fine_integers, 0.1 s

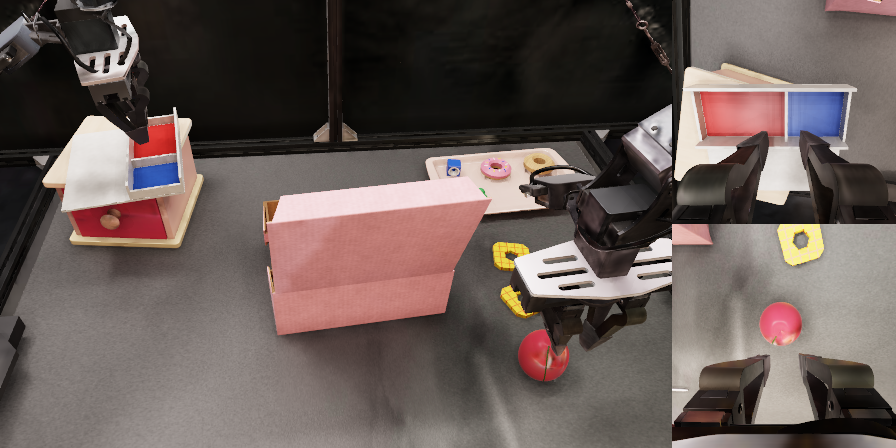R -25 -197 81, 0 -1 -100, 8 -100 1, 25. L 254 244 166, 1 0 -100, -99 -17 -1, 25. Camera -314 55 530, 73 -6 -69, -8 -100 0
-2450,-19680,8149,31334,1240,0,2526,25388,24353,16570,-24019,20203,-166,2498

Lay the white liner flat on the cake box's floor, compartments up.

-2448,-19706,8140,31324,1263,1,2598,25137,24582,14796,-23991,20245,-35,2650
